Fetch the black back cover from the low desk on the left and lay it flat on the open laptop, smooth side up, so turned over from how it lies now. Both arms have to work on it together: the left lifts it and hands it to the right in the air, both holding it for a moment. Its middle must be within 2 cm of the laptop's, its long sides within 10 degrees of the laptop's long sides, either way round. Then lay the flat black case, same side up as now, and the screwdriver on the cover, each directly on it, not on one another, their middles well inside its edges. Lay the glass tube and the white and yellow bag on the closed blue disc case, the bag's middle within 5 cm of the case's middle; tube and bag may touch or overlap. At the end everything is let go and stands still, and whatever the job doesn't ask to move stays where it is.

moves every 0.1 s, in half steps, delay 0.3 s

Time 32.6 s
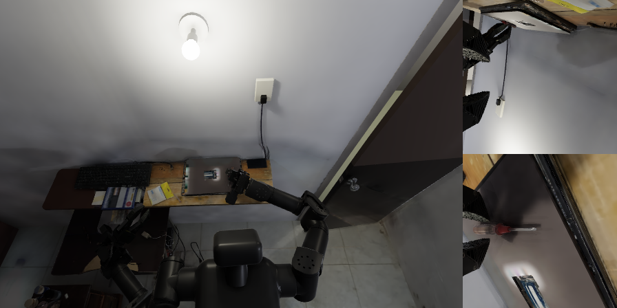C556 R498795418479574563411458520025e588759338 L403764354560482578470405501041e415794257

R501478506500500500533
R498476508502500500524
R498480512500500500534
R497484514500500500525
R498488510500502500517
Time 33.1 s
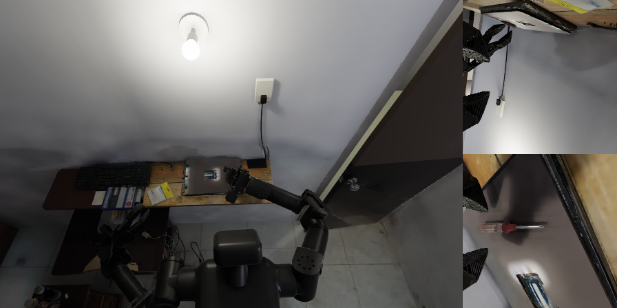C556 R499793419480575563411459520055e588758339 L403764354560482578470405501041e415794257

R498496502500500500507
hold
hold
hold
hold
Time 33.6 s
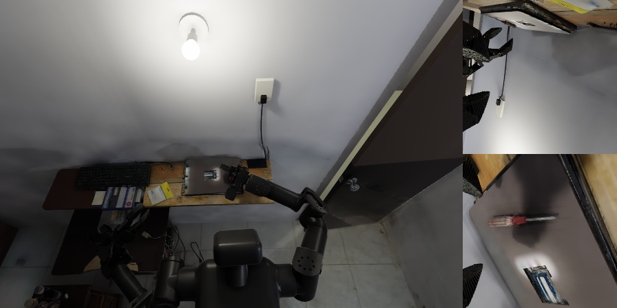C556 R498790421480575563411459520085e586756340 L403764354560482578470405501041e415794257

R503498503500504502500e500502500
R512492511494512511500e500504498
R522486521487522522500e503508495
R537482530483534533500e504510493
R550482535477544540500e506514491
R565488538470552547500e506516489
R578494537464558552500e507518487
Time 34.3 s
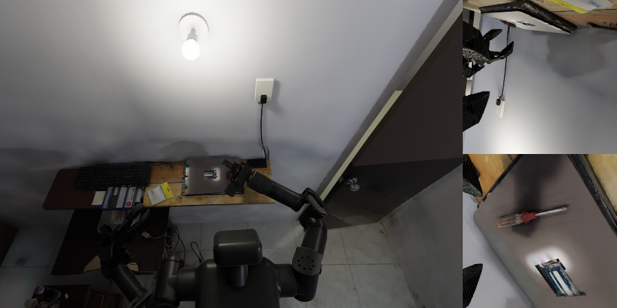C556 R501788423478576561419451532085e587757340 L403764354560482578470405501041e415794257

R588502529460560555500e509520486
R594514520455562556500e510522484
R596524510453564556500e512522482
R591532497451562557500e512522482
R583534487451556555500e512520480
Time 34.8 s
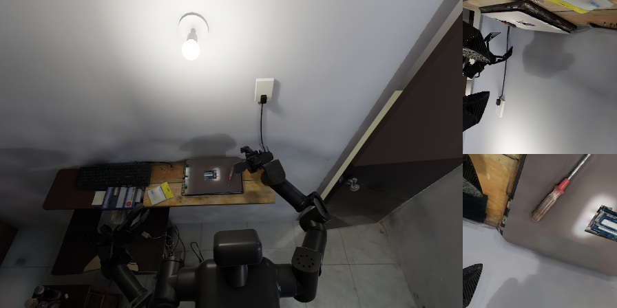C556 R518785431469581549472443577085e588761337 L403764354560482578470405501041e415794257

R576536479452552551500e512520482
R561534472456546546500e510518484
R547530469459538540500e509514486
R537524471466530534500e507512487
R527516479476522526500e506510489
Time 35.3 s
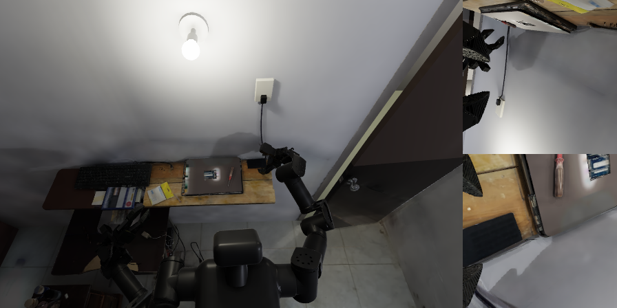C556 R538792429449579534537484592085e591765333 L403764354560482578470405501041e415794257

R515512487485512515500e504506493
R508508493493506505500e502502498
R503502497
hold
hold
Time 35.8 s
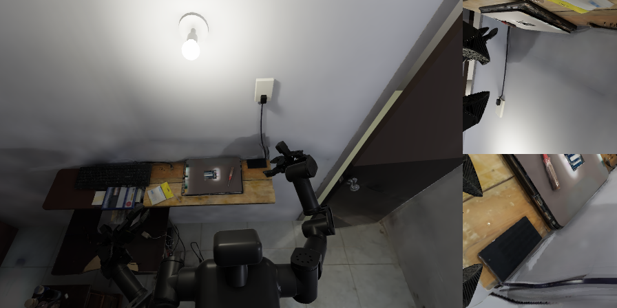C556 R545796424438573528555515582085e592768330 L403764354560482578470405501041e415794257

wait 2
R499510506500502500500
R498518512500506500500
R493522515500506500500
R493522515500506502500
R493520515500506502500
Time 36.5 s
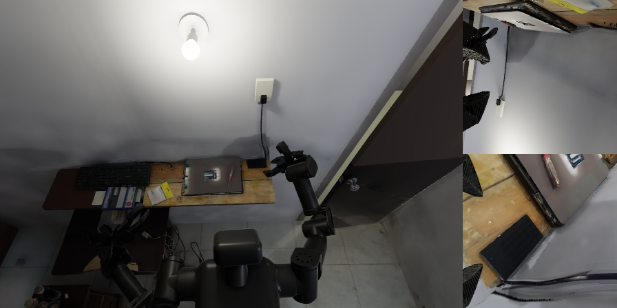C556 R545797424438573529556515581085e592768330 L403764354560482578470405501041e415794257

R493522515498508500500
R493520515500508500500
R493520515500506502500
R494522509
R495522503
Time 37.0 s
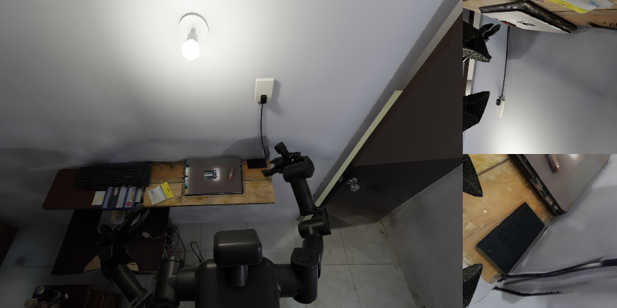C556 R544802428441574533561515577085e589770331 L403764354560482578470405501041e415794257

R486512499
R476506499
R473502490
R479502481
R486504479
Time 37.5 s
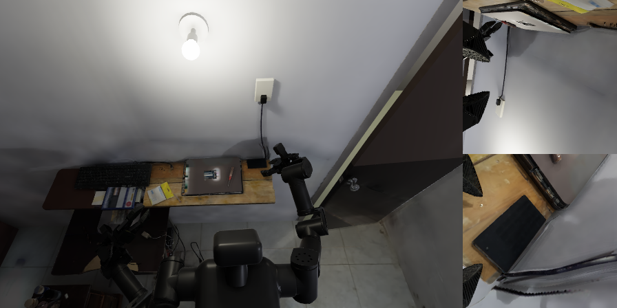C556 R544806430441573534563516576085e586771331 L403764354560482578470405501041e415794257

R488504481
R490504481
R488504479
R488504479
R490504479
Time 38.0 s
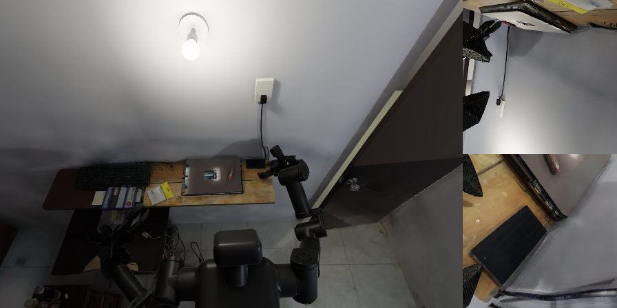C556 R539806426441573534563516576085e585774329 L403764354560482578470405501041e415794257

R505502487
R516500493
R523500497
R512494501
R505488503
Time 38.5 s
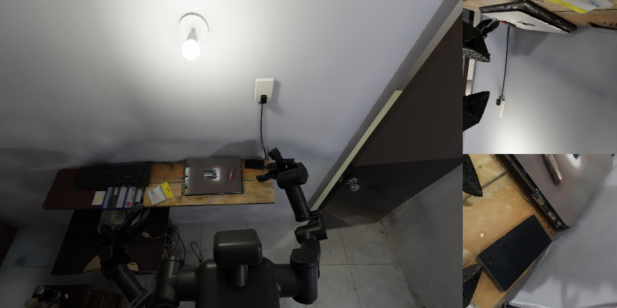C556 R537806422440573534563516576085e586776327 L403764354560482578470405501041e415794257

R501484506
R501484506
R496488507500504500500
R496492507
R491492506500504500500
